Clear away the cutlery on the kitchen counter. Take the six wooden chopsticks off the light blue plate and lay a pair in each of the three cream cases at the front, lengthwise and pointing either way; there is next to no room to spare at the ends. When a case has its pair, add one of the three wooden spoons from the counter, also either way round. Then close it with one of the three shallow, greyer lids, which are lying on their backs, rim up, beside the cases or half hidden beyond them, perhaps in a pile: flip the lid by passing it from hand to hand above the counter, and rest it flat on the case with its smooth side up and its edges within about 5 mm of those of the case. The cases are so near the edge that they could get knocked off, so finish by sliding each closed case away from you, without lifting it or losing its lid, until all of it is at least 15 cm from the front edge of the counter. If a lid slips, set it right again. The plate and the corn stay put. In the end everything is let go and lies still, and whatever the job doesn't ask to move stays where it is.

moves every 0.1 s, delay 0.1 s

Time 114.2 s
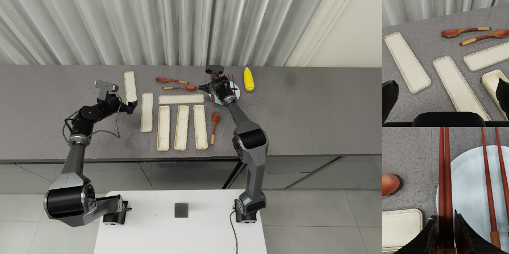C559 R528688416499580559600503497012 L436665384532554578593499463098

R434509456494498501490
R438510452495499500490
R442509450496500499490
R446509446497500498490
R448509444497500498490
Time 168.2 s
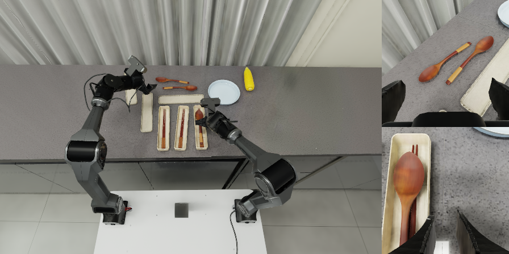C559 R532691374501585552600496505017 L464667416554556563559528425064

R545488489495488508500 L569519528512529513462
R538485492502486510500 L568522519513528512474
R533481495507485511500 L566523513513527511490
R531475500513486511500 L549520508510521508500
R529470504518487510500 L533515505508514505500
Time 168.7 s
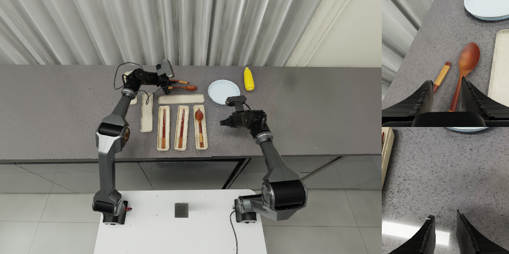C559 R552685370485585551598505522017 L490686428565559547522544413026

R532466509524489507500 L516502501505508502500
R534464512527491505500 L507490498504504500500
R531471514524494504500 L504488496502502499500
R526478515520497505500 L503491495501502499500
R513486512513499506500 L503488495
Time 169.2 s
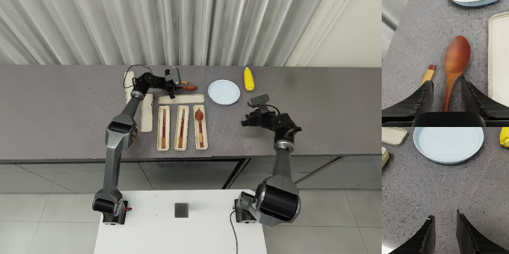C559 R568675372477568570594496534017 L492696429566562543516545412026

R502491510508500507500 L503484495
R495494509505500509500 L503479495502501498500
R494495508503501509500 L503475494503501497500
R495495508503501509500 L503474494503501497500
R495495508503501509500 L503474494503501498500
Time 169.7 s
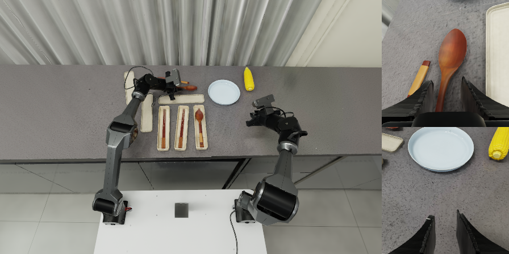C559 R570674373477565572593494535017 L492698429566563542515544411026

R495494507503501508500 L502475496503500497500
R495494505503501507500 L502480496
R495495504502500505500 L502489497
R497497502501500503500 L502497498
R498498501 L501502500
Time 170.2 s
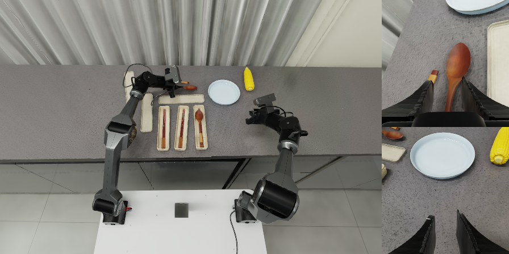C559 R569673375473562574594500534017 L493691428567560544516546413026

R499498500 L501503500
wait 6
L497511506
L495521512499499501500
L494525515
L494524515
L494518512
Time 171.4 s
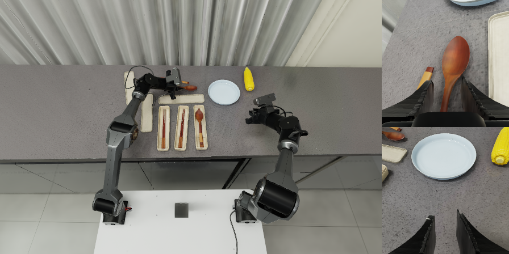C559 R569673375473562574594500534017 L494698430567561542515545412026

L493512511
L494505508
L495501506
L495500504
L495500504
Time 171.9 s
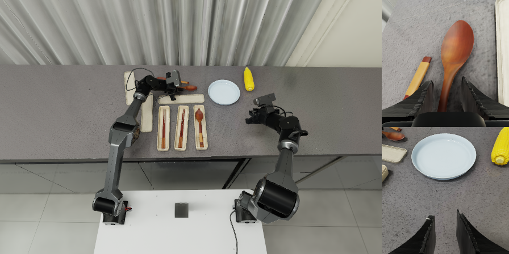C559 R569673375473562574594500534017 L493703433567561542516544412026

L495500504
L495501504
L495501504501500500489
L495501503501500500489
L495500503500500500488
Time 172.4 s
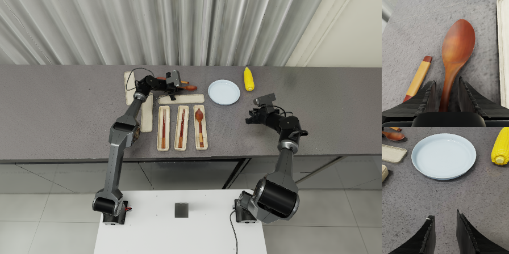C559 R569673375473562574594500534017 L493703433567561543516545412018

L496499503500500500493
L496499503500500500488
L496500501500500500490
L499489493499500500492
L503478486499500500492
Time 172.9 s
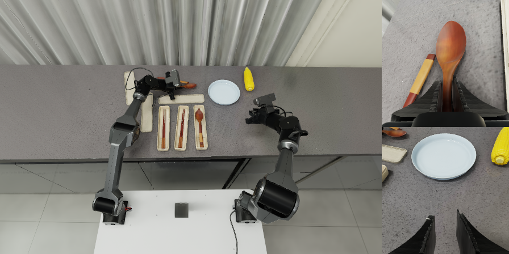C559 R569673375473562574594500534017 L492703434567561543516545412009

L505471483499500500492
L504466483
L505475487
L505488491
L504497494
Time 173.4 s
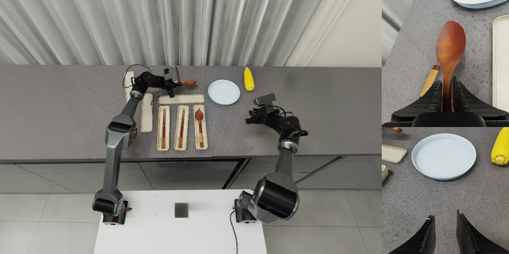C559 R569673375473562574594500534017 L492693430567560544517544412009

L503501496
L503500496
L504499496
L503498497
L502498498
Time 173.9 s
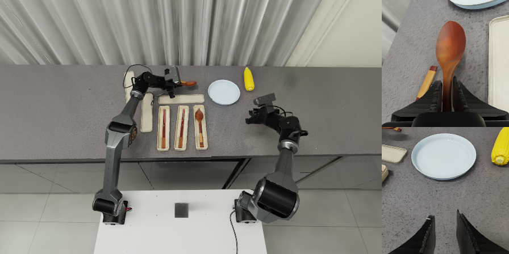C559 R569673375473562574594500534017 L493693429567561543516544412009

hold
hold
hold
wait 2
L502488494500498500492
L503475487499497500492
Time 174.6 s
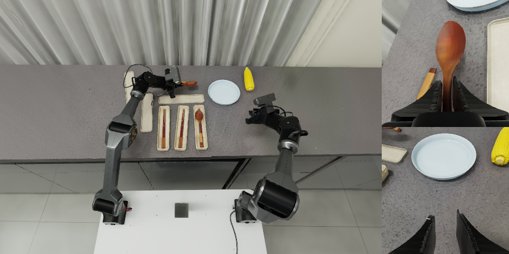C559 R569673375473562574594500534017 L493693428567561542516544411009

L506469468491489502492
L508467453483481503492
L503479443478473505492
L498490442477469506492
L488501446480465506492
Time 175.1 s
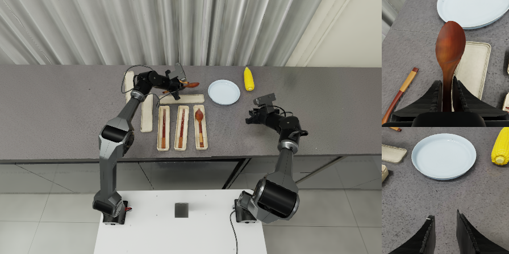C559 R569673375473562574594500534017 L496679409552574543537526411009

L480507451483463507492
L473508457489461507492
L469508461493460507492
L466508467499460506492
L464508471504461506492
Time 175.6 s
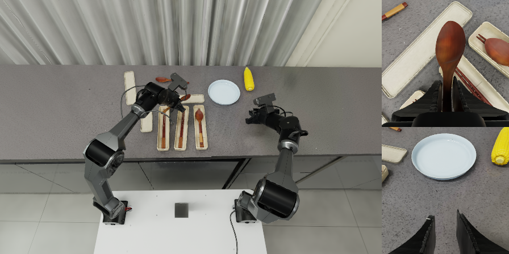C559 R569673375473562574594500534017 L487678386523585548578514438009

L463509477509463505492
L463509482513465505492
L467513489517468504492
L471516493520471504492
L480531500518478508492
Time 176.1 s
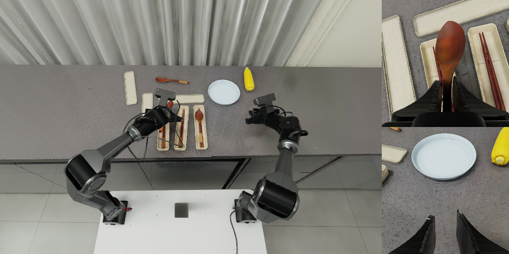C559 R569673375473562574594500534017 L475679372497578563598516486009

L488543505516484512492
L494545510511491514492
L498543513508497515492
L498530514505501515492
L497518513504503514492
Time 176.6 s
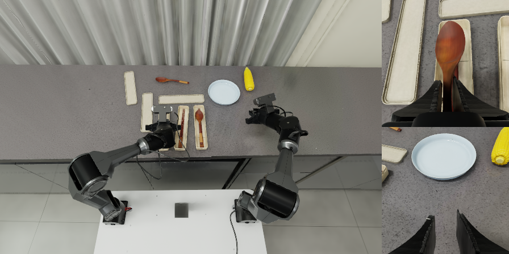C559 R569673375473562574594500534017 L473692370485571569599516505009

L496510513504503514492
L495509512504503515492
L494509512504503515492
L494509512504503515492
L494506511504502513492
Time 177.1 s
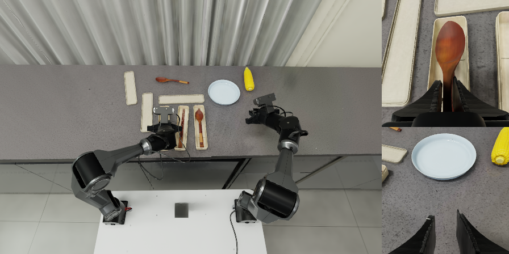C559 R569673375473562574594500534017 L474694371483570570598520504009

L494502508503502510492
L495498506503501506492
L497497504502501504492
L498497502
L498498501
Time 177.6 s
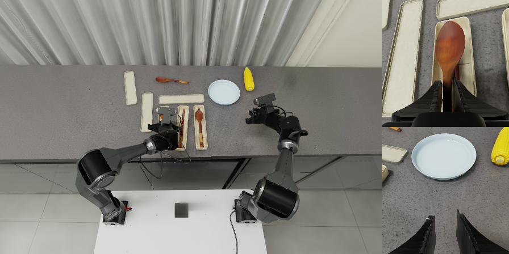C559 R569673375473562574594500534017 L473695373479566572596528503009

hold
hold
hold
L499505501
L499510501
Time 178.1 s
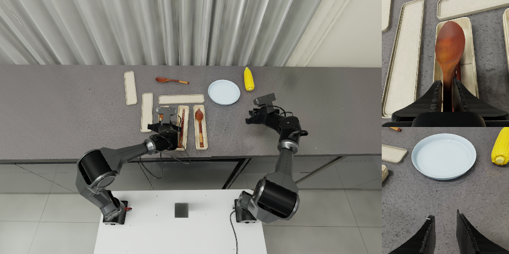C559 R569673375473562574594500534017 L472695373478566572596529502009

L499514501
L501517501
L502512501
L502507501
L501504501
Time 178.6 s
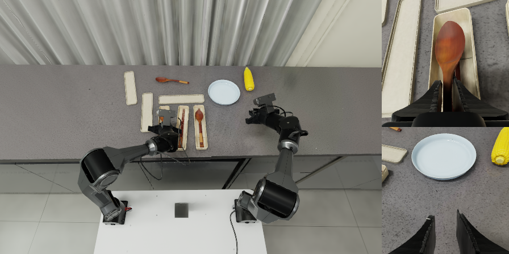C559 R569673375473562574594500534017 L472699373478566572595530502009

L500503500
L500503500
L500502500
hold
hold
